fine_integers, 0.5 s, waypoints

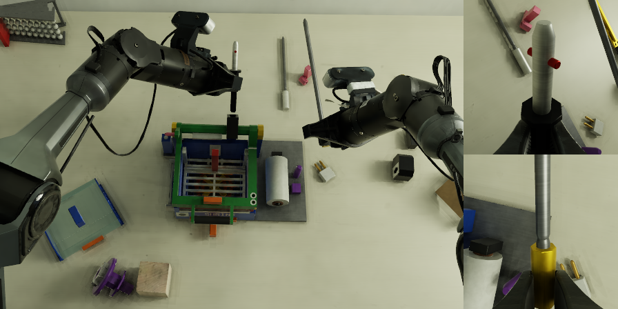R 380 -194 107, 20 30 -93, 22 -94 -25, 15. L 455 -19 161, 26 -70 -67, -50 -69 53, 14. Camera 3 2 849, 42 -3 -91, 0 -100 4
38024,-19416,10680,-28231,-2802,-3427,1456,45513,-1923,16054,23202,-5028,5689,1376

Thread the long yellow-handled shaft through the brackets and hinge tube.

39210,-15318,14297,-25927,-1473,-4976,0,45503,-1936,16050,23202,-5028,5689,0
